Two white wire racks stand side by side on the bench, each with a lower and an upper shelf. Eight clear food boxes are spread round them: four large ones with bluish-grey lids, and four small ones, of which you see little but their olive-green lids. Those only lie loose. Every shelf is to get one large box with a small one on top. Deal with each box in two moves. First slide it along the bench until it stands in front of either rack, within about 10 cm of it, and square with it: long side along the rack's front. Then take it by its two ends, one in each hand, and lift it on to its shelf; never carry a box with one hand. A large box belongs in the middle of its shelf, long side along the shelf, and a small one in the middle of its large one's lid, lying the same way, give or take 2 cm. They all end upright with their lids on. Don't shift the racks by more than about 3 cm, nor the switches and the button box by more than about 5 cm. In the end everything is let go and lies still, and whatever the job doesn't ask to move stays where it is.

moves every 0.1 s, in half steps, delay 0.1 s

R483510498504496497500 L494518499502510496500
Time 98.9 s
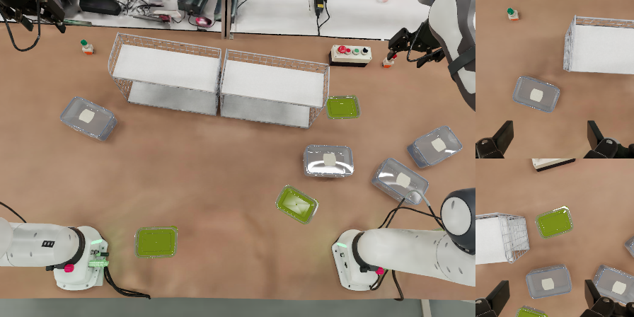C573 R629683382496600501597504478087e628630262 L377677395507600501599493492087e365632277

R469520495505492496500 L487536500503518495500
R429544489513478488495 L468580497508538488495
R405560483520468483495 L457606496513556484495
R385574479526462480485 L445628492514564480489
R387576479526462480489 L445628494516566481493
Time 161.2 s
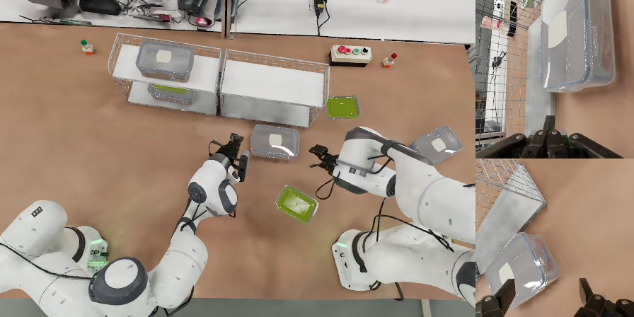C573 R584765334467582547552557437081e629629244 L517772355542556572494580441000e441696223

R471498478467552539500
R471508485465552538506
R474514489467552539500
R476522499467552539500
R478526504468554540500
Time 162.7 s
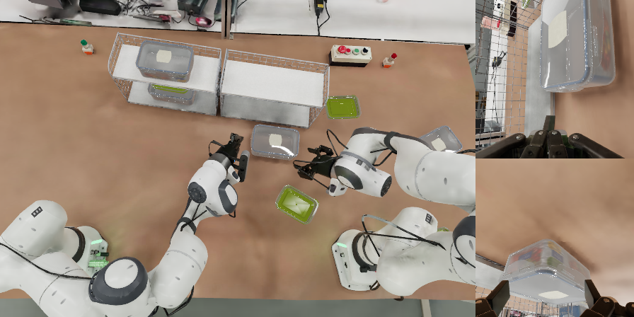C573 R574774337448572546435501424087e629630260 L517772355542556572494580441000e441696223

R496498503
R496498503
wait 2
R496510503 L503510499
R495520504 L506520501
R491546509500498500500 L517546502
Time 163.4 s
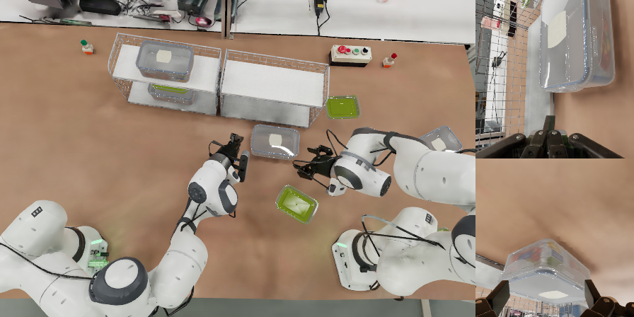C573 R573776337448572546435501424087e625631263 L517774355542556571493580441000e441699224

R486562513 L524562506
R484568514 L529564508
R479560514497498501500 L531558509
R474534516 L534534508
R474518516 L534518508
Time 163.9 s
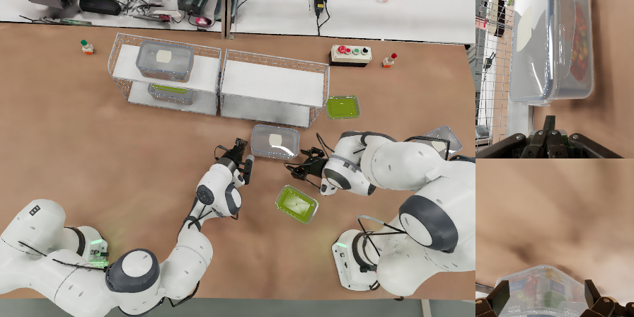C573 R569790341447572545436500423087e608635272 L524788356542556571493580441000e444708230

R475504510 L529502506
R478502504 L521500502
R483502503 L514500498
R484500501 L515500497
R484490501 L517490497
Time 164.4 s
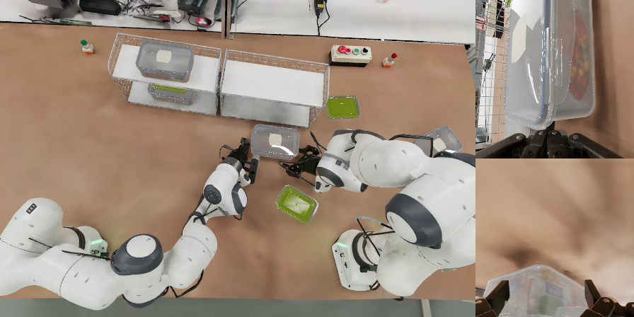C573 R566791343447572545435500424087e605636273 L528788358541555572494581442000e446706236

R484480501 L517480497
R484464510 L518464505
R484454514501500503500 L517456511
R484466514 L519468507
R482480504 L515482501e498492499
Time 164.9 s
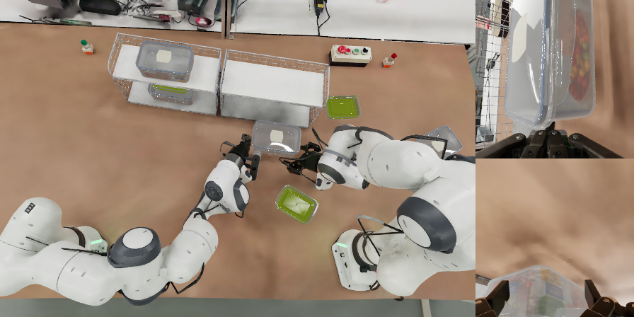C573 R567785345449573546434501425087e608635271 L528782361541556572494581441000e446702239

R482494500 L515496492e498504490
R482494500 L514496489
R482494500 L515494492
R482494500 L516492495
R482494500 L514492494
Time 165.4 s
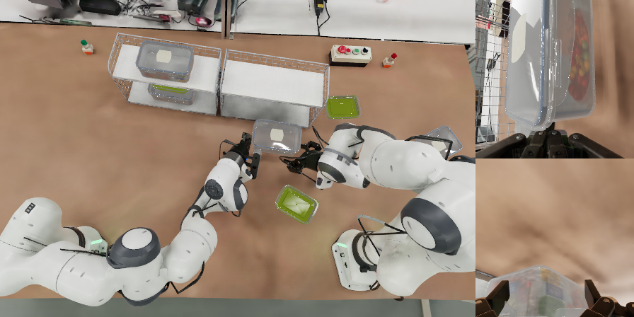C573 R567785345449573546434501425087e609634271 L528782361541556572494581441000e446702239

R482494500 L514494494
R482494500 L514494494
R482494500 L515494492
R482494500 L515494492
R482494500 L515494492
R482494500 L515494492
R482494500 L515494492
R482494500 L515494492
R477494506 L510492498
R471492512 L505490503
R452492536501500503500 L488490523501500498500
R439494554501502503500 L474492538
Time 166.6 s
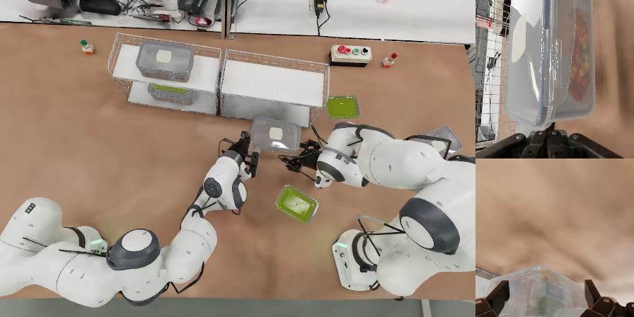C573 R564784348449572546434501425087e607636272 L526781363540556573494581441000e446703239

R441496576501506503500 L476494560498500499500
R454498582499510502500 L491494567
R476494596499514502500 L514492579
R486494598499514502500 L524494589
R490498594501514503500 L529498589
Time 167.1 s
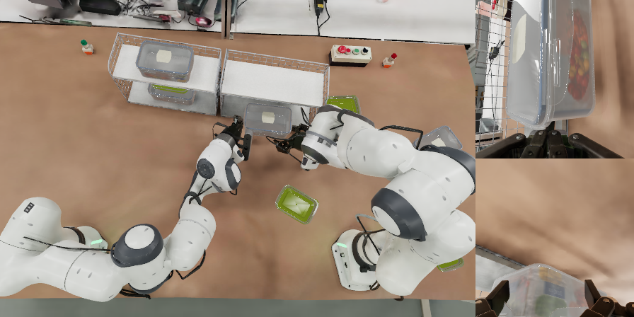C573 R558784370454572552425500433087e597642279 L520781383539556573495580441000e447708247

R488500590501512503500 L527498583
R486502576500510500500e464532527 L524500568
R487504565500506500500e469530522 L523502557
R485508542 L522508536
R485510533501500503500 L523508525
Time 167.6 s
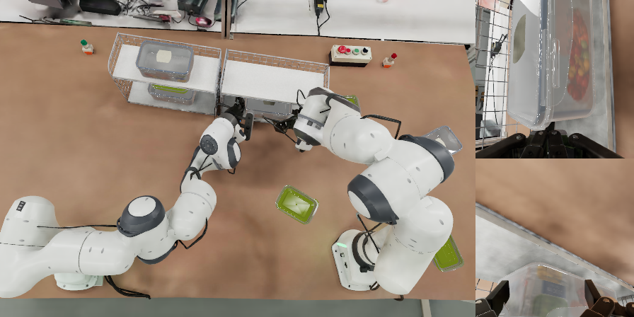C573 R559785388460573556420501441087e591649286 L522783401539556573495580441000e447713263

R486508518 L521508511
R482510509 L517508502
R483506498 L512506495e498490517
R487502500 L510500494e498484517
R496500498 L502498496
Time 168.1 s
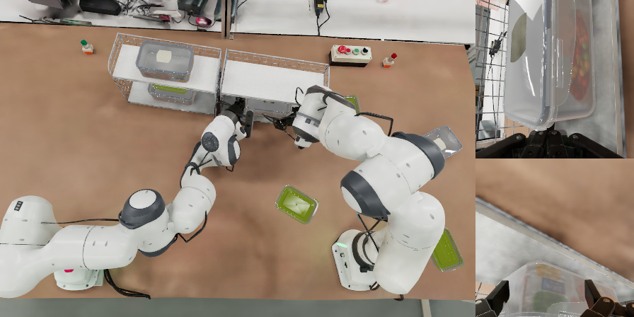C573 R559787391460572556419501441087e589651288 L522785403539556573495581441000e446715266

R508500497 L492496498
R514500487 L488496489
R514498480 L482498482
R504494457 L485496459
R498496438 L488494440e507476443
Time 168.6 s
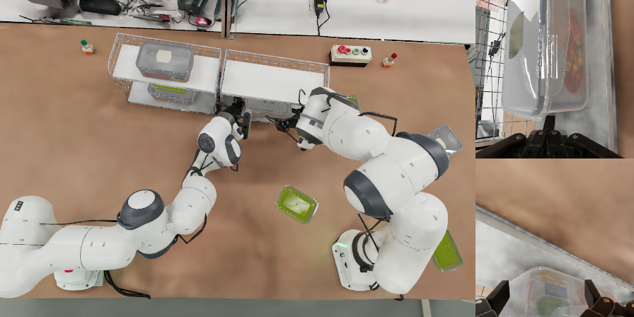C573 R562788387459572556420501440087e591649286 L520785400540556573495580441000e447712262

R494494410499494502500 L490492414
R496492402499488502500 L486492403
R501492420501490503500 L484496422
R501494445502494501500 L488498444
R498498477 L494498481
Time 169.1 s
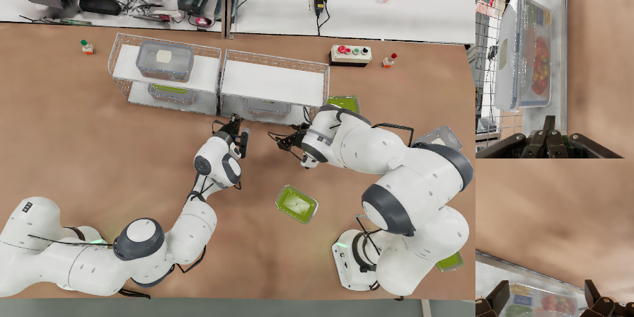C573 R561787367455572553424500435087e596642279 L517784379540556573495581441000e447708246

R497498492 L498496499
L499496502
hold
hold
hold
hold
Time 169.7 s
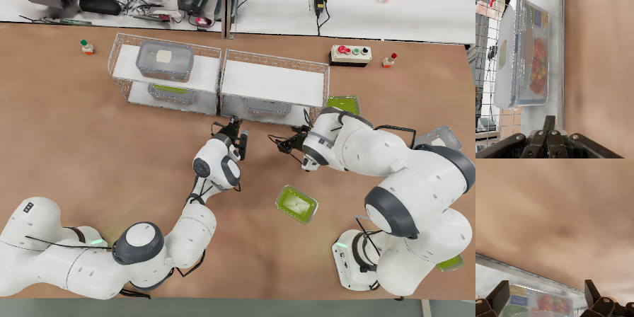C573 R561787366455572553424500435087e596642278 L517784379540556573495580441000e447707244

hold
hold
hold
hold
R512494486502490501500 L506498488493500492514
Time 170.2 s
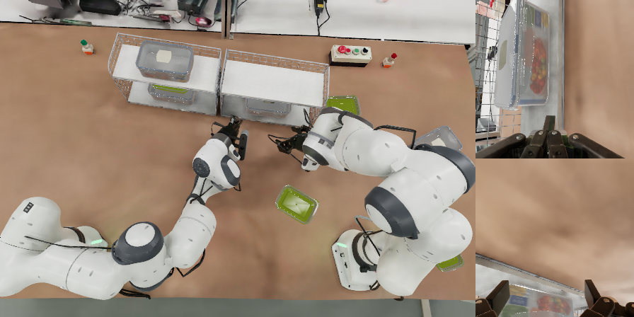C573 R561787366455572553424500435087e599640277 L517784379540556572495580441000e447705244

R523486473504482500500 L512496477486500484500
R555466445510462503500 L527488447469504468521
R578452427515446505500 L538484425457506458512
R596444412516438508500 L544480414448510453536
R603444413518440509500 L543480416446508452529
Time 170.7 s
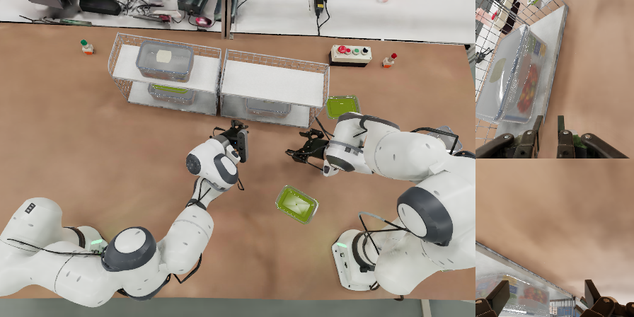C573 R574779351437566540453508412087e616634270 L526781365560560553514557419024e445694241

R604452419517446506500 L543488421442508450540e482432509
R608456420516452508500 L543490425444508451537e486448515
R618460423515464505500 L536496433448508458531
R620462424513470505500 L532496442453506460522
R621466425513480502495 L521494468471502474513
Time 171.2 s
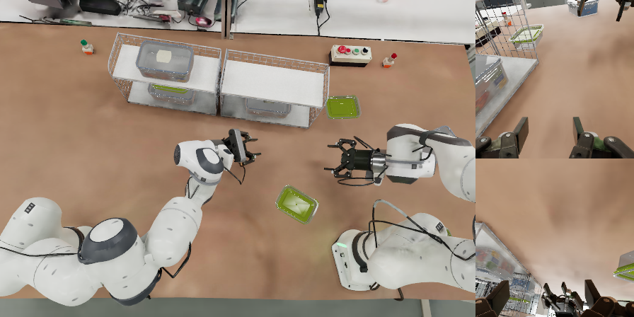C573 R602768332422559522488521403087e643631251 L537777346586546520521503402065e441680243

R620472427511484501495 L508502484485502486500
R621478425512490495495e492510406 L505504491495500497500
R619482421508492493500e473508421
R616486418508494488500 L498500504e496488516
R612492416508496488500 Le494486520
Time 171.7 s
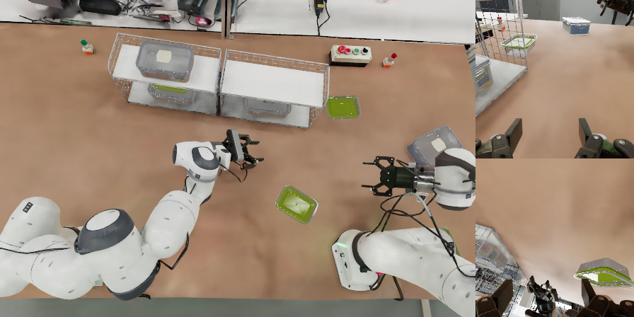C573 R633762313423560522498531405081e645634227 L538777343589542517521496402070e440677247

R611500411508498484500
R608504402507498481500 L500502504
R599512398503498477500 L500506500
R595516393503498477500e450504479 L500506500
R588526390501496471500e448504487
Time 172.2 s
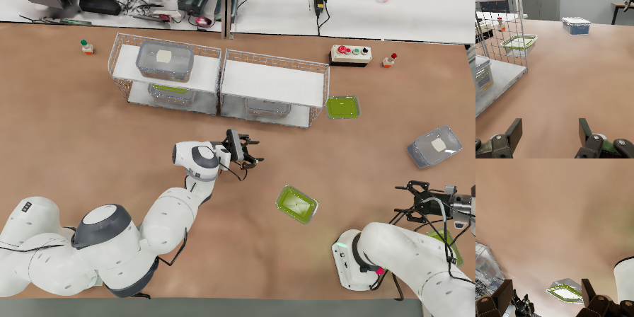C573 R660764289435572525505537407081e634636215 L537777343589542517521496402070e439675249

R586530389498494468500 Le495490518
R581538386494494463500 Le494488520
R576540386490496461500
R572546384487496460500
R572546386485496459500
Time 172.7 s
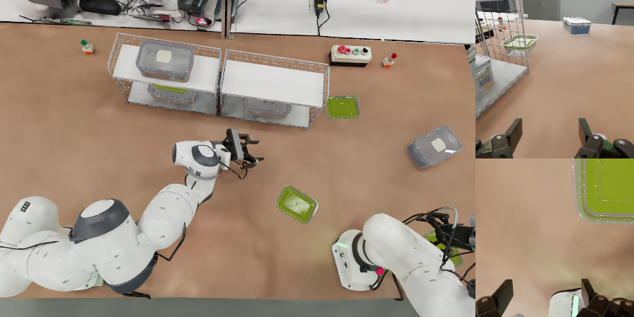C573 R682773261461590519520528406081e623637214 L538777344589542517521496402070e439673251

R561540403485498463500
R548534419486500470500
R524520456492500485500 Le495492513
R508510479496500495500 Le495490515
R501502494
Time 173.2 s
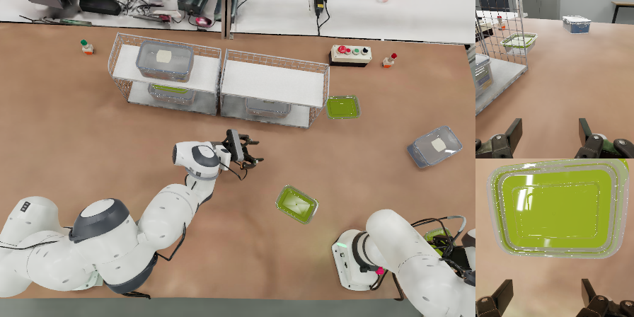C573 R692780245481598511525516405081e618636216 L537778343589543517521496402070e439673252

R503500495
R500502496
R500502496
R500502496
R500500496
R500500496
R500500496
R500500496
R500500496
hold
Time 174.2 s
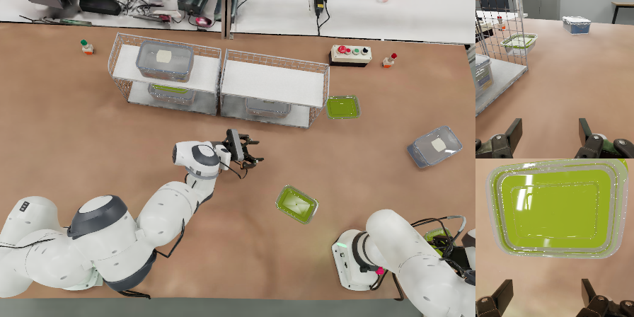C573 R692780245481598511525515404081e619636217 L538778344589543517521496402070e438672253

hold
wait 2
R500512500
R498522499
R498544499497500501500
R499558502
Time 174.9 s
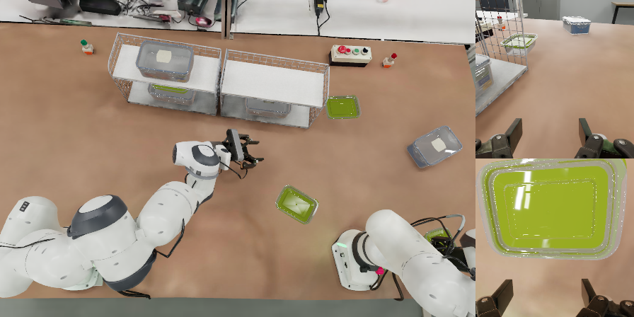C573 R692784244481598509525514404081e625635221 L537778344589543517521496402070e438672253

R513554505497500501500
R525538508
R541516512
R549506514501500498500
R555502515501498494500
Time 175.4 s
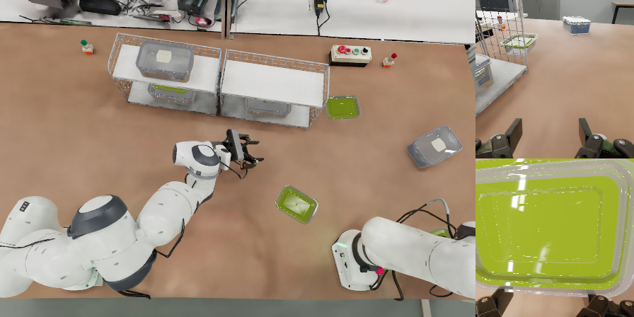C573 R699792245481598508525512404081e643632233 L538778344589543517521496402070e438672253

R552504513502496492500
R540504505501494494500
R533502501503494495500
R511502497e505504473
R484502492502498501500e493498501
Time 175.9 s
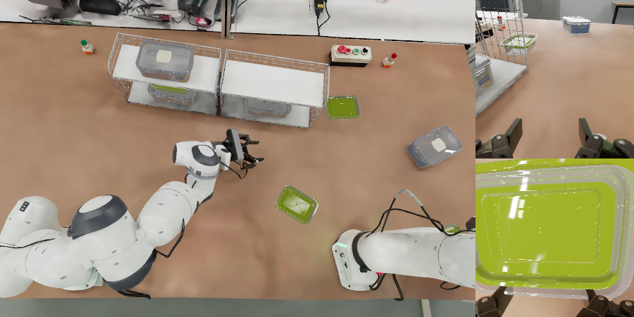C573 R708793246486599508529512405081e649632240 L538778344589543517521496402070e438672253

R465488489494492512494
R460474491488488523494
R469456486485494542488
R484444483483504552493e539518679
R510446494480518553490
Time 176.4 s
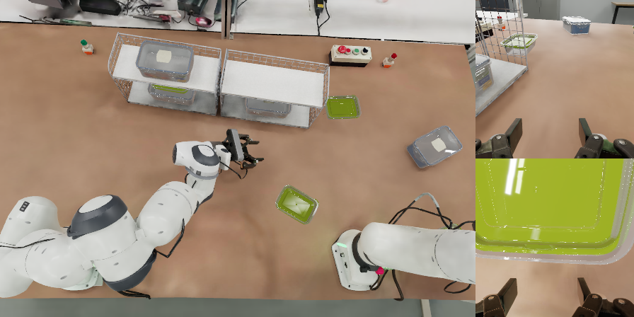C573 R700785242461592499529511405067e652635250 L538778344589543517521496402070e438672253

R513464502475528548500
R508472488476542546492
R522460484474550538500
R523466494467552535492
R522480500462554530500
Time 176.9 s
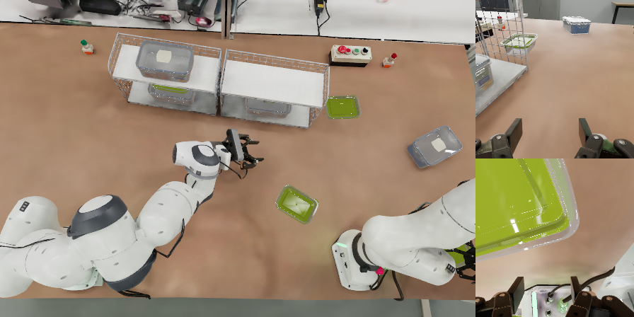C573 R702776239428569498491488401058e672650281 L537778344589543517521496402070e438672253

R529482497464560518493
R536480491467564508500
R543486495470564493492
R545494500471564485500
R551506497475562469494e477470488
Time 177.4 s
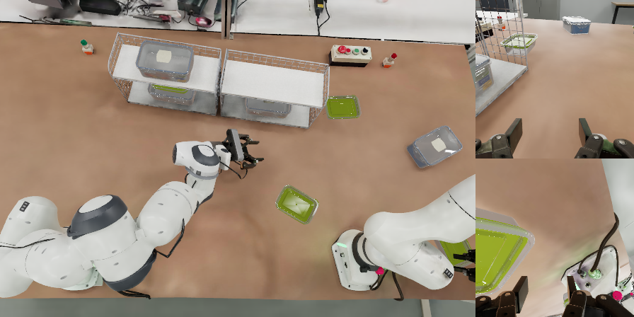C573 R712773238430568520441459431046e680658284 L537778344589543517521496402070e438672253

R554512491478558460500e457454492
R555516485477544448500
R554518483473532443500
R548524477461518440500
R538524474456510442500
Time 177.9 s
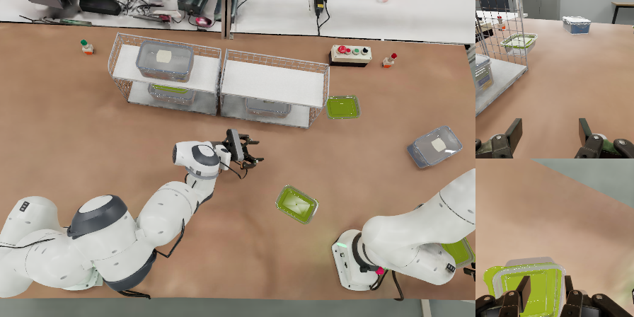C573 R728777231477595518407484466044e668650286 L537778344589543517521496402070e438672253

R523520476458502454500
R514518480465498467500
R508510488483498485500
R502504496496500494500e494496499
Re502490487
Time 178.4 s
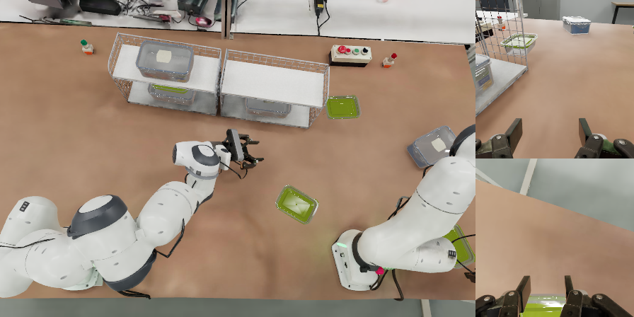C573 R731781227501600494405499468044e655651298 L537778344589543517521496402070e438672253

R503498499
hold
hold
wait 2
R506506501
R514512503
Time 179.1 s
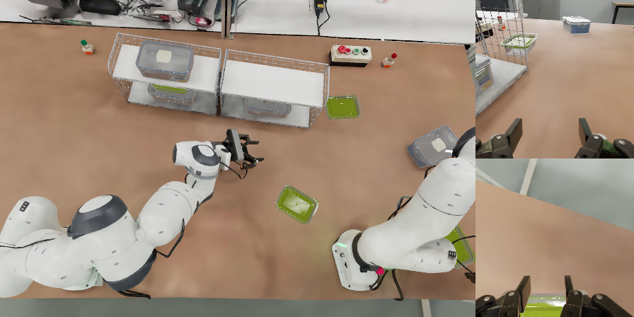C573 R732781227502600495405500468044e657650296 L537778344589543517521496402070e438672253

R517536502500498500500
R518554500
R505556507
R500542518
R493520539501496498500
